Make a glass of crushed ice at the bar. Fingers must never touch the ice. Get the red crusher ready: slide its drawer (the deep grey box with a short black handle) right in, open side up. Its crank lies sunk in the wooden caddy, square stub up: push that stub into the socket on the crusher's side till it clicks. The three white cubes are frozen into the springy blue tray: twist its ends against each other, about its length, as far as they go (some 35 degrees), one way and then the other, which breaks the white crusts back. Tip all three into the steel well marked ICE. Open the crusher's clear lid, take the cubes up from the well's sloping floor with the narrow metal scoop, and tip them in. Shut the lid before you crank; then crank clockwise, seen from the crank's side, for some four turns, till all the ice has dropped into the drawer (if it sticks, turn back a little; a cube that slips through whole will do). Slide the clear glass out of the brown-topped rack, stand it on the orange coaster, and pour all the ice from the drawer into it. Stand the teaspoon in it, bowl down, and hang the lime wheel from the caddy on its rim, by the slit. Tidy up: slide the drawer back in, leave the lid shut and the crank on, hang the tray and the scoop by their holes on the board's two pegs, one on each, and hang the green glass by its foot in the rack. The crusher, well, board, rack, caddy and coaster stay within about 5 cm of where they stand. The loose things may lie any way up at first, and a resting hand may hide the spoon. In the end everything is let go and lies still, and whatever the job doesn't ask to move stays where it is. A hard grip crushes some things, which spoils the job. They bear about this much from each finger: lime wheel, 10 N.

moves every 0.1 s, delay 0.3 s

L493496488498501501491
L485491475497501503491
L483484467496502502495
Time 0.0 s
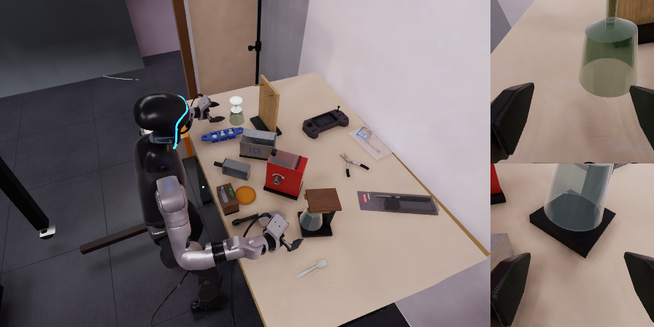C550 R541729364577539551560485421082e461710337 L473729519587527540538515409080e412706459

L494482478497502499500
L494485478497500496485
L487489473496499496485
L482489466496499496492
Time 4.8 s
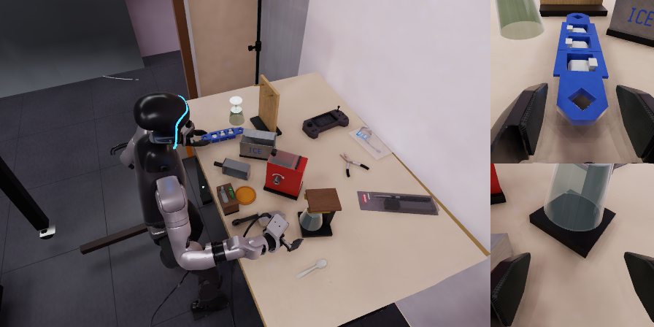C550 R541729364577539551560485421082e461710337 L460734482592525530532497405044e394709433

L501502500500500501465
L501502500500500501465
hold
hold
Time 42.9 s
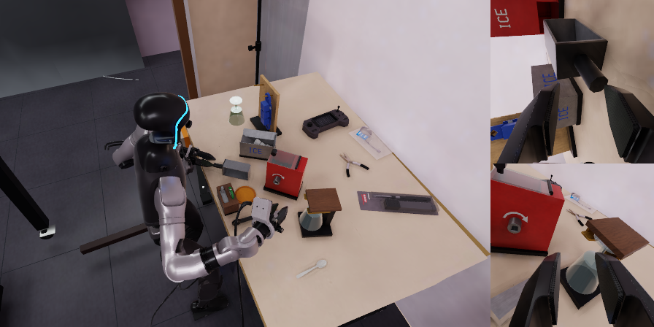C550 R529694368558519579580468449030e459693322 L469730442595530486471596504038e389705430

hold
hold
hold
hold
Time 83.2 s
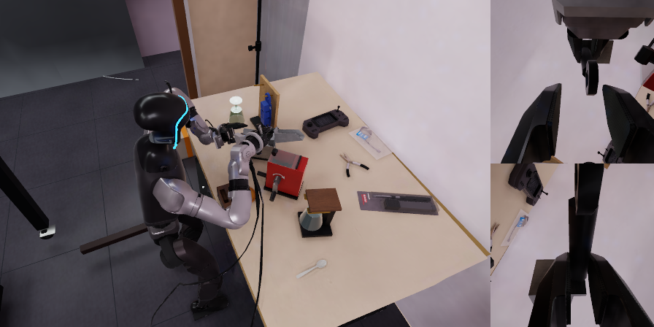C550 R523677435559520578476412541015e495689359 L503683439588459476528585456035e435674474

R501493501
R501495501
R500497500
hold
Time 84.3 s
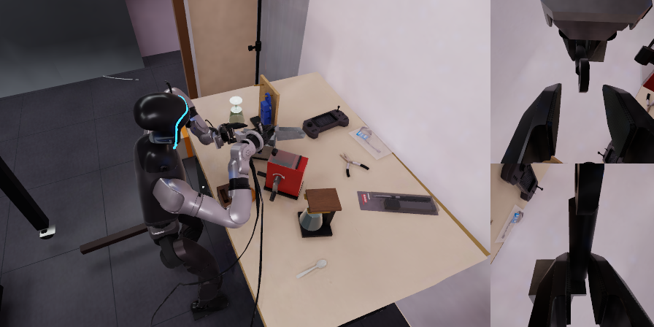C550 R524674435560518578475412539015e495689360 L505682438585456470528585455035e438675474

L525489496503507497500
L519491499502503499500
L511495502
L506496503
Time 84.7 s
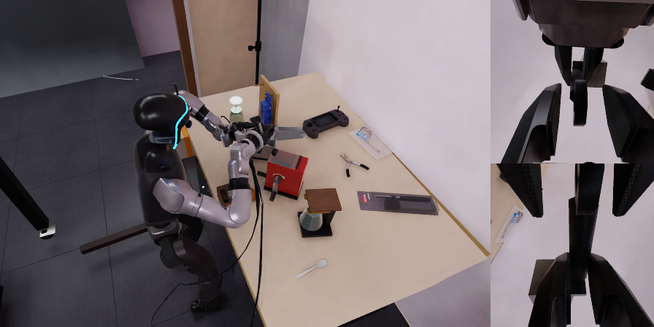C550 R524674435560518578475412539015e495689360 L513679435575452454527585455035e444676472

L503497504499498500464
L502497503499498500464
L503498504499498500479
L502500503499499500486
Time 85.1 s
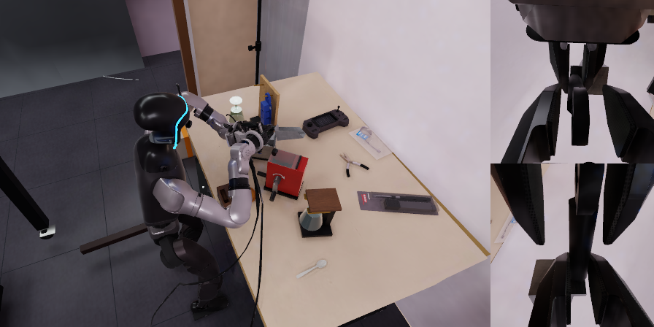C550 R524674435560518578475412540015e495689360 L515678434574452452527586456018e446676471

L502499503499499500486
L502499503500499500486
L502500503
L501499502
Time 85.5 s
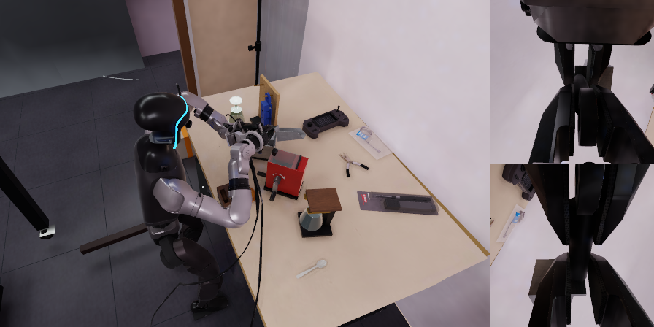C550 R524675435560518578475412540015e495689360 L515678434574452453527585455015e446676471

L501500502
L501500502
L501500502
hold
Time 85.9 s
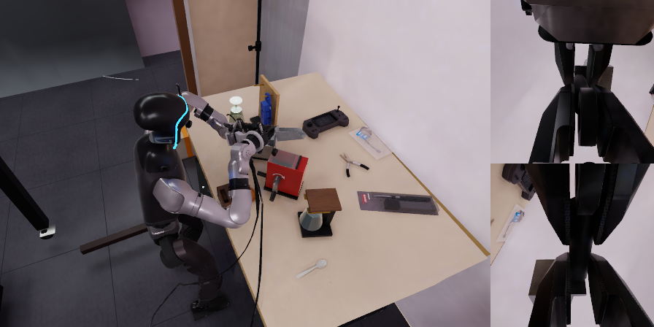C550 R524675435560518578475412540015e495689360 L516678434574452453526585455015e446676471

L501500502
L501500502
R499499501500499500516 L501500502
R499499501500499499516
R499500501500500500513
R501503499 L498499498
R502503499 L498499497
R502502499 L498499498
R502502499 L498499498
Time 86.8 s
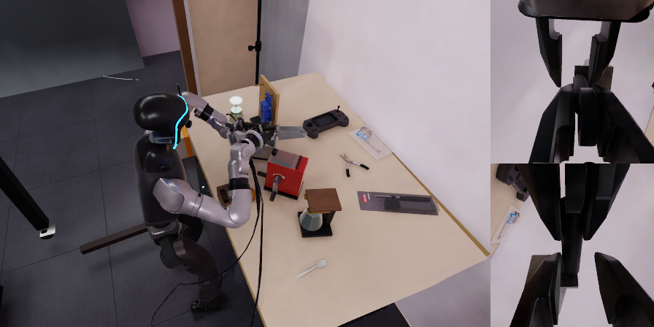C550 R523674435559517579474411538030e495689360 L516678436575453454527586456015e446676471

R496497484 L499499499
R490491470
R487493470503496508507
R488499479506492516507
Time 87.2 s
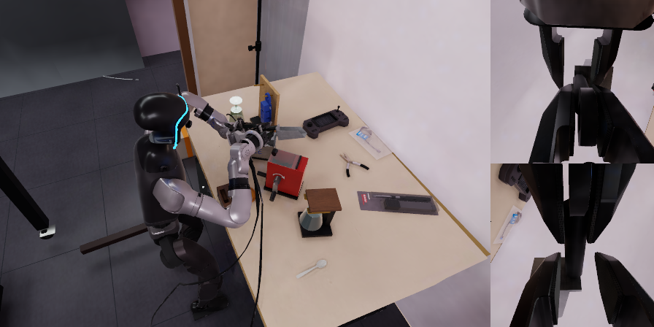C550 R523673432561517578474412540030e495689357 L516678435575452454527585456015e446676471

R495509489511488527500 L499509518496501511490
R500513495515486534500 L497518536492502521490
R504515497518486539500 L491523549498506527490
R505514496519488540500 L485522549505511525490
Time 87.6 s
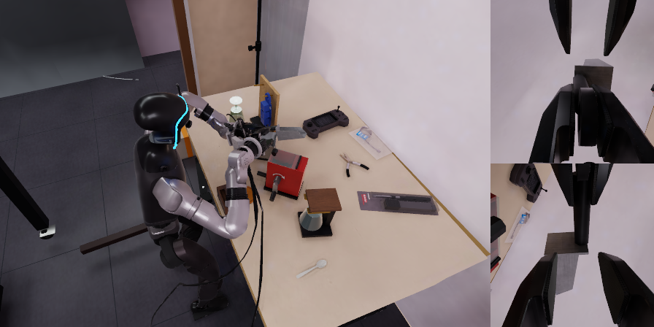C550 R521674424550523584490406532036e492690350 L516679438577456453521586454015e445675472

R503512495521491540500 L475520547513512519490
R503511493521494541500 L468518545517511515490
R502511492522497541500 L459519540521506515490
R502511491521499540500 L454521536523501517490
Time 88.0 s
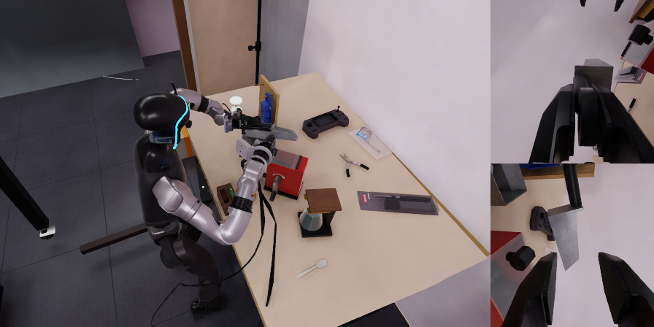C550 R524680423530523592528405515036e489695348 L511686453580479444495591458015e440674473

R501513490520503540500 L449519529523496519490
R501512490520505541500 L449519522523494521490
R499512491519508541500 L447520518522491523490
R497511492518510540500 L447522515521489524490
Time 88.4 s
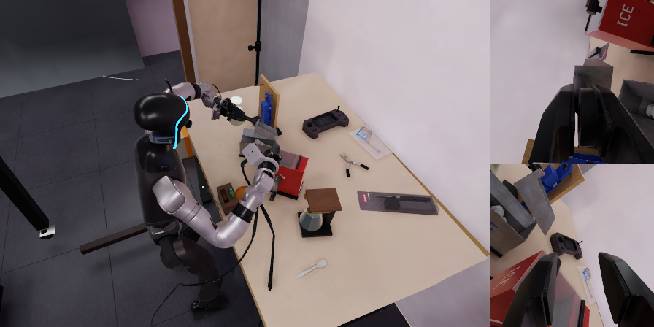C550 R525686420521513597569428494036e485702349 L496692467580510440476596484015e432669473

R496514493515512539500 L467515508512493515490
R494515495514513539500 L487509501504497508490
R494510498508508526500 L499506498500500503490
R494505500504502512500 L499503501
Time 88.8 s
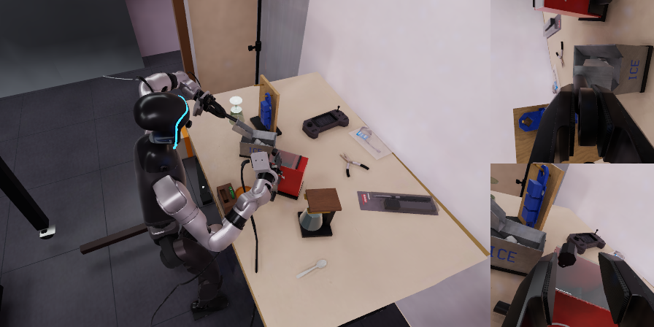C550 R525692417531504595592472471036e479708350 L478696473579543458455589506015e417661472

R496502501501499503500 L500501502
R495501501 L500501503
R495501502 L499501503
R495502502 L499501502
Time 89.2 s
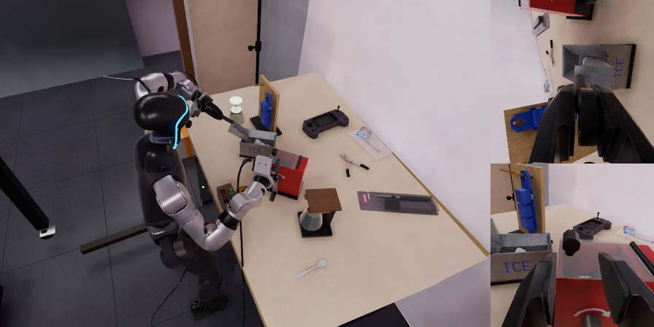C550 R525694416538505592592494462036e476711352 L478697472578545456453588507015e414660471

R496501502
R497501502
R498500501
hold
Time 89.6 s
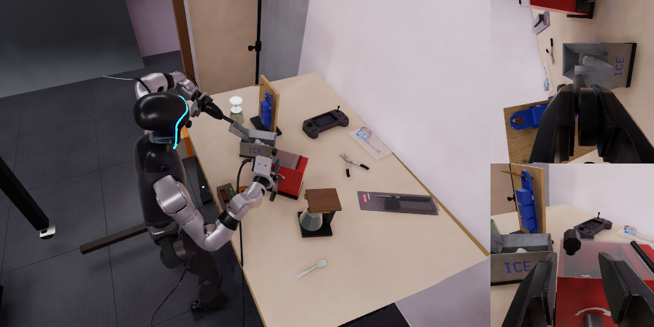C550 R524695416537505593593495463036e475711351 L478697472578545457453588506015e414660471

hold
hold
hold
R503501507
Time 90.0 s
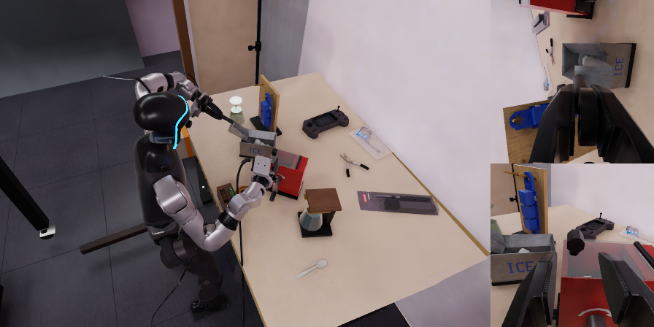C550 R524695416537505593593495464036e476711352 L478697472578545457452588506015e414660471

R505501513
R508501515
R508502512498501501500
R507502510
R506502508
R506502507
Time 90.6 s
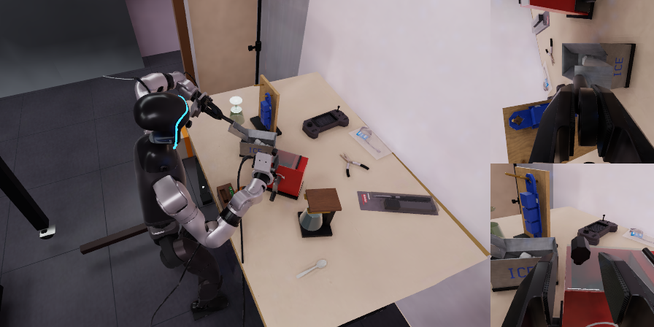C550 R525694421535504593594496465036e477711355 L478697472578545457452588506015e414660471

R506501507
R506501507
R505501506
R504500504
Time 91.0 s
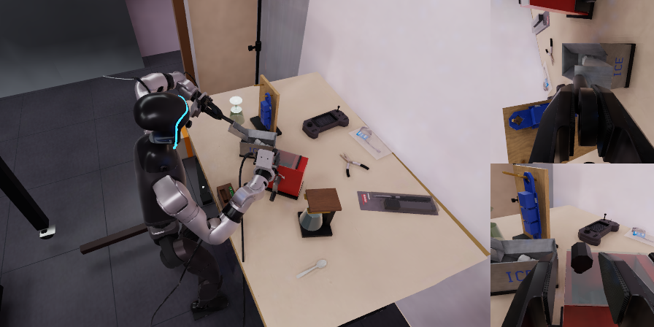C550 R526695424535506593594497465036e479710357 L478697472578545457452588506015e414660471

R503499502
R503498501500501499478
R502498500500501499478
R502498500500501499487
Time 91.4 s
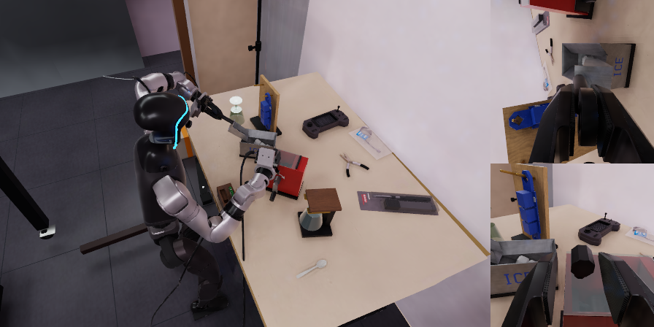C550 R526695425535506593594497465032e479710358 L478697472578545457452588506015e414660471

R501498501
hold
hold
R500499501500500499506
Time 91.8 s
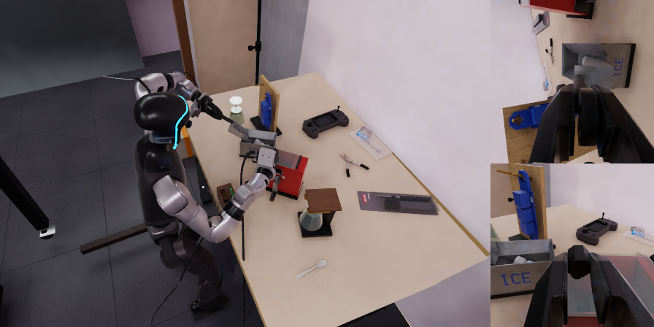C550 R527695425537506593593497463018e479710358 L478697472578545457452588506015e414660471

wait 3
R502491499504500510500
R504483498508500520500
R507478496511500527500
R509478495512500528500
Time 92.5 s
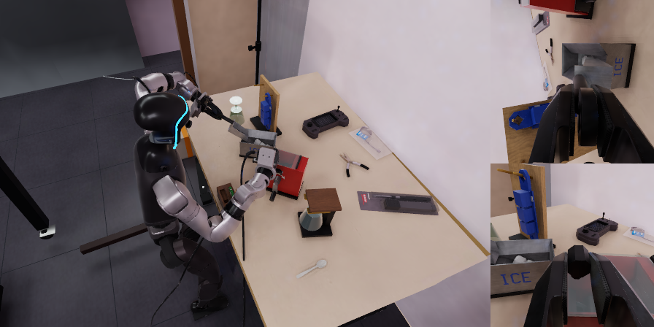C550 R527695425536507593593498464018e480709359 L478697472578545457452588506015e414660471

R511479495512500529500
R513479494512500529500
R514481493512499529500
R516483492512499529500
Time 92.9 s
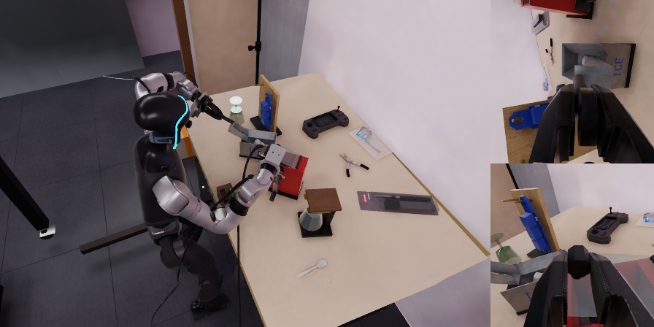C550 R530688424534506594588533466018e485706365 L478697472578545457452588506015e414660471

R517486492512500529500
R518488493512500529500
R519489492512499528500
R519491492512499528500e513475498
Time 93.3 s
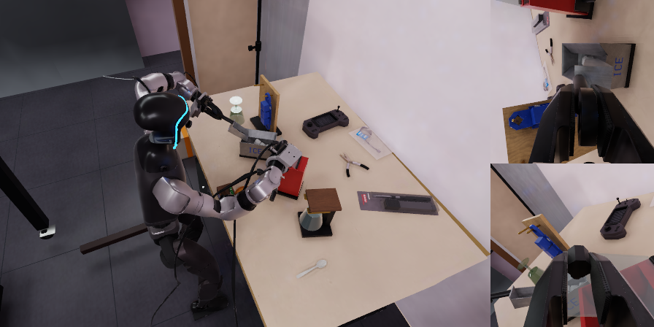C550 R535681422532505594570565472018e490699371 L478697472578545457452588506015e414660471

R512495495508499519500e508485494
R505498499504499509500
hold
hold
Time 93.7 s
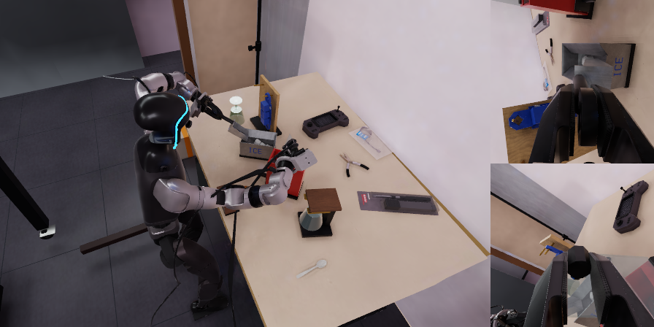C550 R541678419532503595546587482018e494692374 L478697472578545457452588506015e414660471

hold
hold
hold
hold
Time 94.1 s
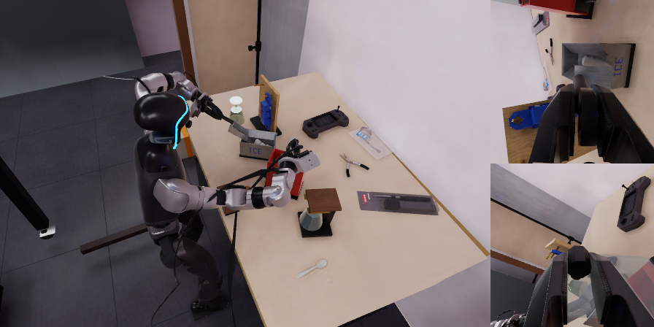C550 R541678419532502595544588484018e494691373 L478697472578545457452588506015e414660471

hold
hold
L502502499499500500490
L504504499498499500490
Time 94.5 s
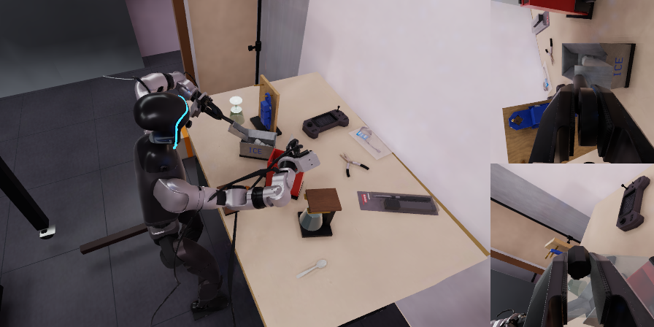C550 R541678419531503595544588483018e494690373 L478697472578545457452588506015e414660471

L504505498
L504505499
L505504499498500499490
L504504499
L503504500
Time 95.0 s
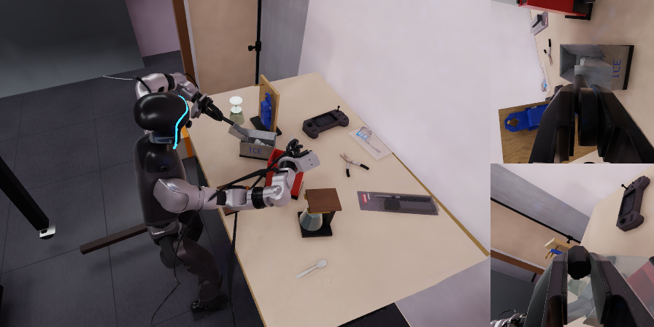C550 R541678419531503595544588483018e494690373 L478699472578545457452587504015e415660471

L502504500
L502504500
L501505500
L501506500
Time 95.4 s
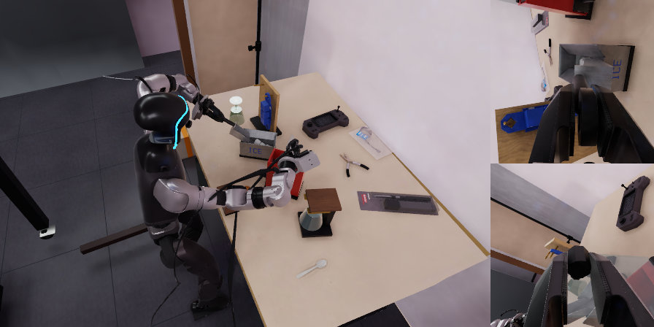C550 R541678419531503595544588483018e494690373 L479701472578544456452588503015e416661472

L500507500
L500507499
L499506499
L499505499
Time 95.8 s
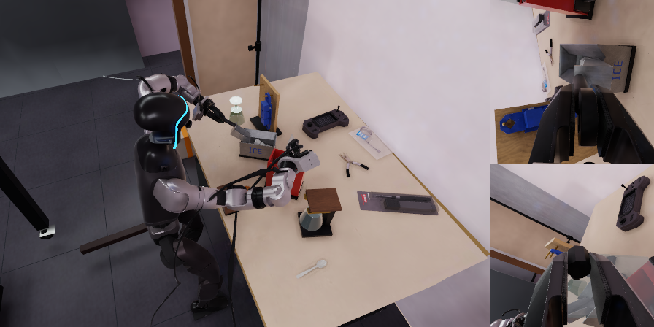C550 R541678419531503595544588483018e494690373 L480701472579543456454589503015e417661472

L499505499
L499505500
L499505500
L498504500
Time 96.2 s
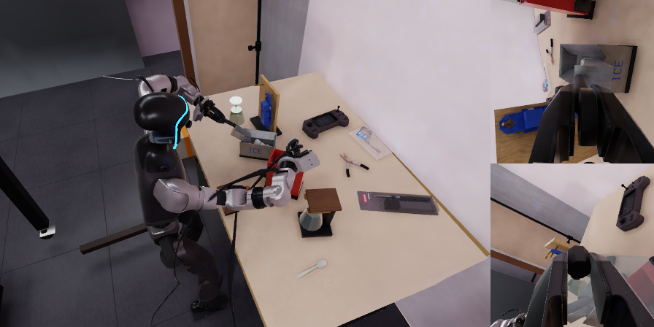C550 R541678419531503595544588483018e494690373 L480702472579542456454589503015e417661472

L500500500500500500490
L500500500
hold
hold
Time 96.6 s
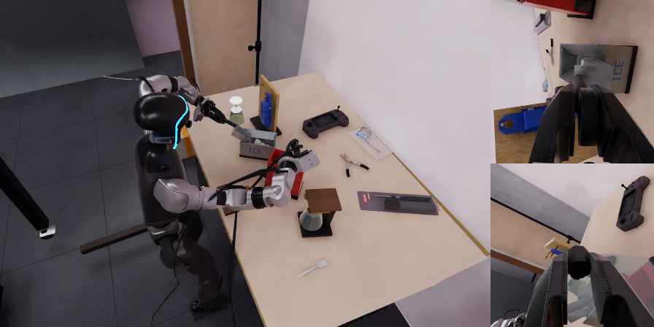C550 R541678419531503595544588483018e494690373 L481702472579542456454589503015e418661472

L502502499
L505503499
L506503498
L507503498
L508503499
L507503498
L507502499
L507502499
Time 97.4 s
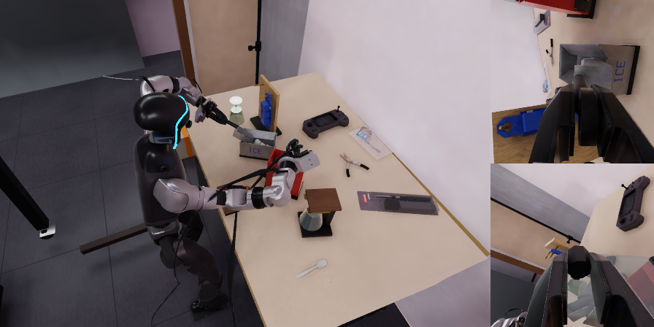C550 R541678419531503595544588483018e494690373 L483703471579542456454589503015e419662473

L507502498
L507502499
L508503499
L508503499
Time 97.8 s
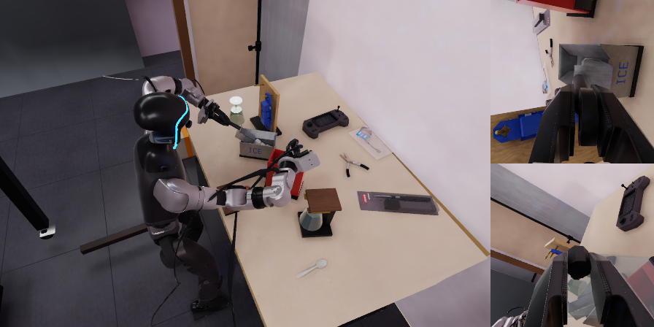C550 R541678419531503595544588483018e494690373 L485704471579542456454589503015e421663473

L507502499
L507502499500499500490
L507502499
L508502499
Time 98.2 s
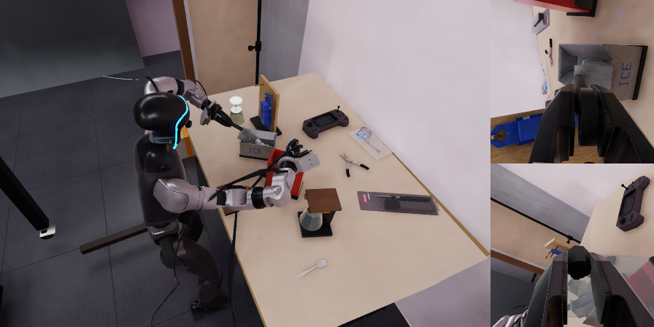C550 R541678419531503595544588483018e494690373 L487706470579542456454589503015e422663474

L508502498
L508502499
L508502499
L508502499
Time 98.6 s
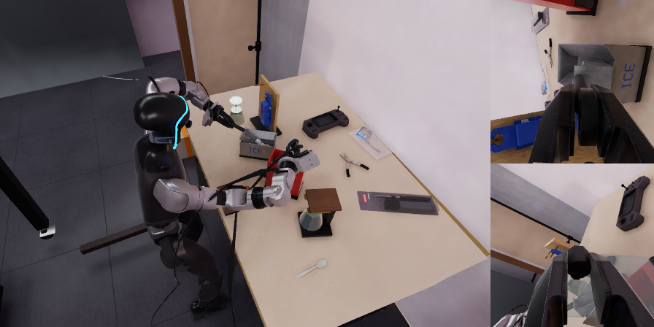C550 R541678419531503595544588483018e494690373 L490707470579543456454589503015e424664474

L507501500
L507503500500499500490
L508503500
L507503500
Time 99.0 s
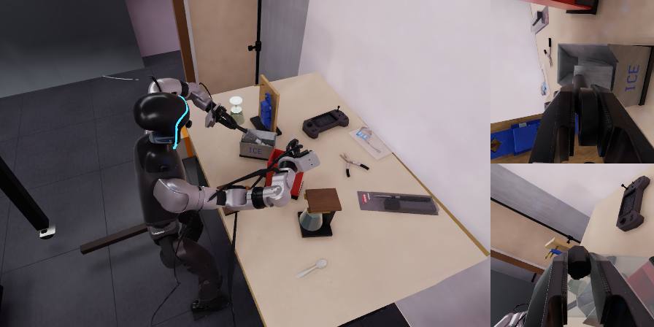C550 R541678419531503595544588483018e494690373 L492708469579543456454589503015e426665474

L507502499
L508502499
L508502499
L508502500500499499490
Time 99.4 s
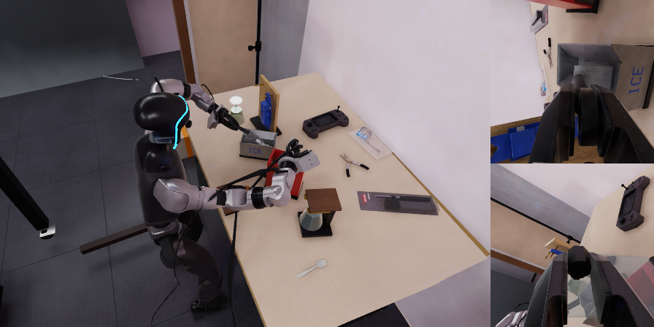C550 R541678419531503595544588483018e494690373 L494709469579543456454589503015e427666474

L508502500
L508501499
L508500499501499499490
L508500499
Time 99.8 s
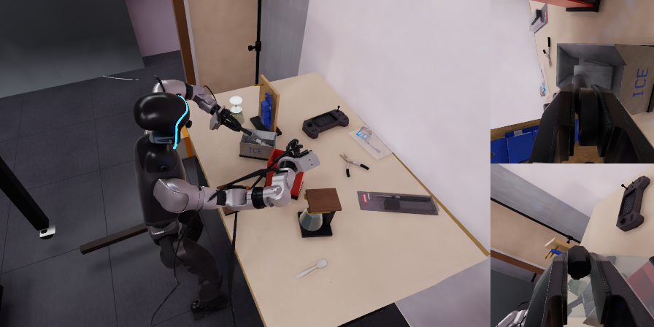C550 R541678419531503595544588483018e494690373 L496710468579543457454589503015e429667474

L509500499
L509500500
L508499500
L500500500500500500490
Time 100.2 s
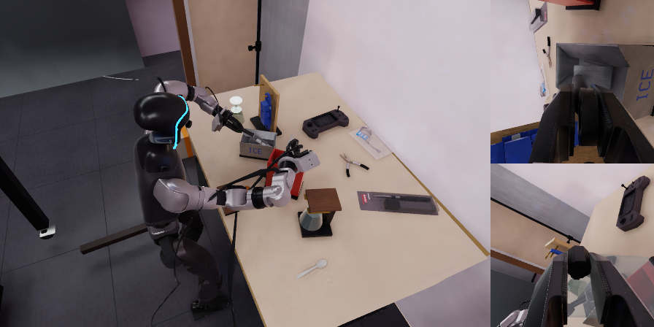C550 R541678419531503595544588483018e494690373 L499711467580543457454589504015e430667475

hold
L500499499
L500498500
L500498500
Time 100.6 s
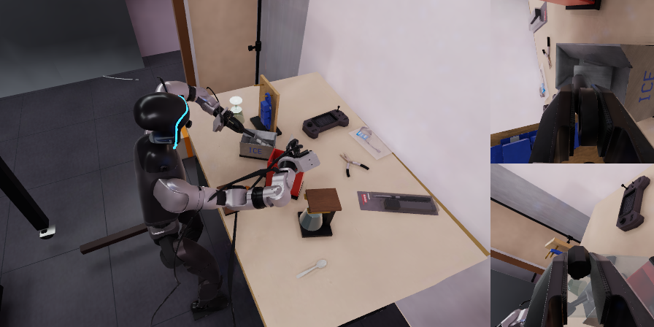C550 R541678419531503595544588483018e494690373 L499711467580543457454589504015e431668475

L499498500498501496490
L499499501497501492490
L498499502497501488490
L498500501498501487490
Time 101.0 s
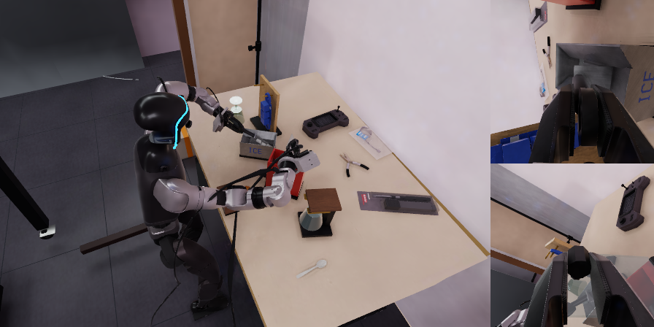C550 R541678419531503595544588483018e494690373 L499712468580542457455589503015e431668475

L498501501498500487490
L498501501498500487490
L499502501498500487490
L499502501499501487490
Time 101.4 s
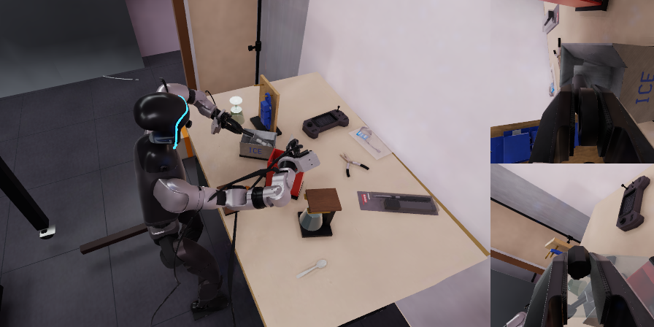C550 R541678419531503595544588483018e494690373 L497713468585527456469595499015e431672475

L499502501499500487490
L499503501499500487490
L499503501498500487490
L498503502498500487490
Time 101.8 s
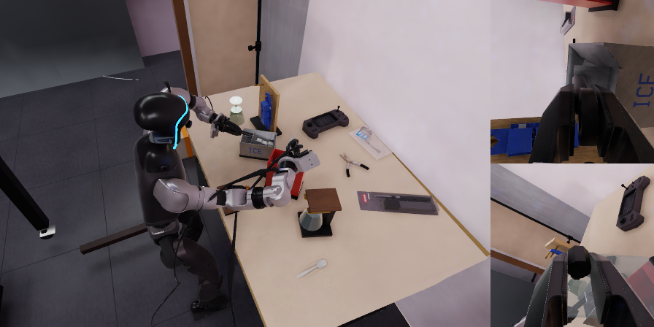C550 R541678419531503595544588483018e494690373 L496715468588515455481598496015e432676475

L497501503498500487490
L496500503499500487490
L496496503499500486490
L495492503498500485490
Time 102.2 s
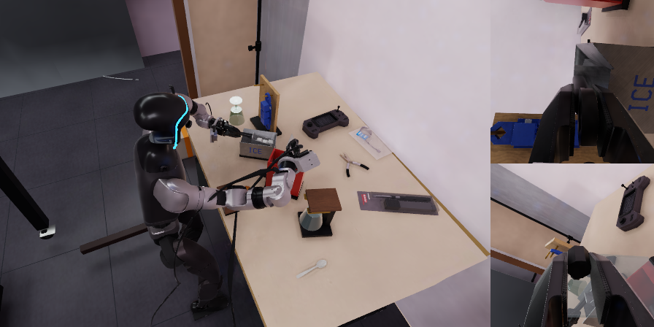C550 R541678419531503595544588483018e494690373 L495717468589498455498600492015e434682473

L494482504498500484490
L493473504497500483490
L490462504496500480490
L487458504496500479490e483494504
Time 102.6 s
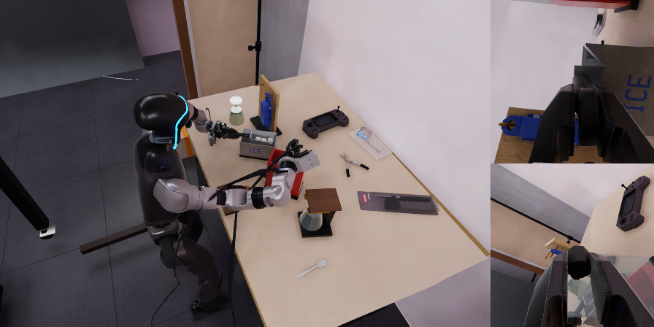C550 R541678419531503595544588483018e494690373 L492717469588486455511599491015e434686473

L486458498496500481490e479491504
L489459492497500482490
L499462475499501486490
L504471463500500493490
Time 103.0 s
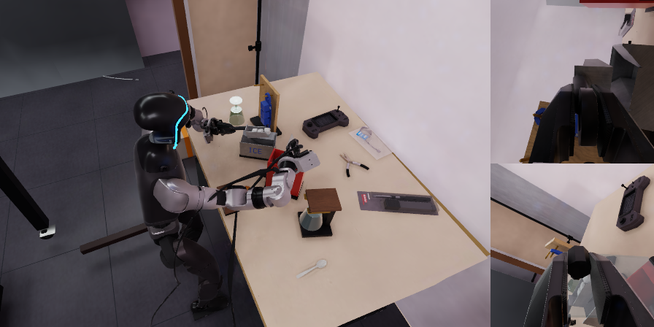C550 R541678419531503595544588483018e494690373 L487709470586471457526596488015e430684473

L508473456499501497490
L509474454498502499490
L509475454499505501490e491489500
L509473455501506503490e493489500
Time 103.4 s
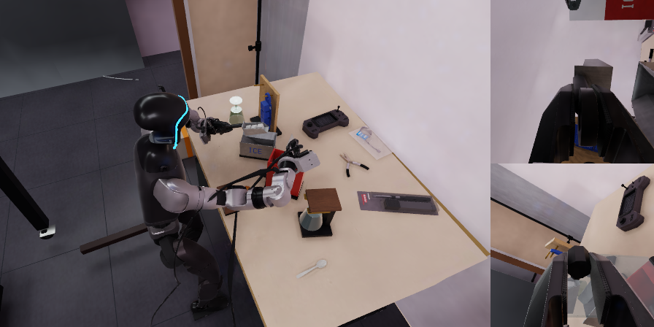C550 R541678419531503595544588483018e494690373 L488700457583467456532594489015e424679474

L509471454502512508490
L508469453502516513490
L504478468499513510490
L500486483497507504490
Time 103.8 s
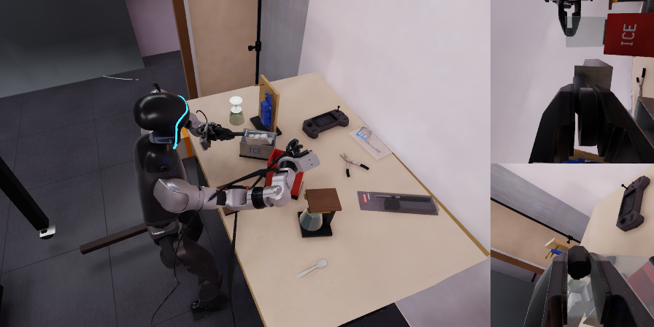C550 R541678419531503595544588483018e494690373 L491695444583475450523597490015e421675474

L500491494497502499490
L500489496497501497490
L500489497498501497490
L500490497498501497490
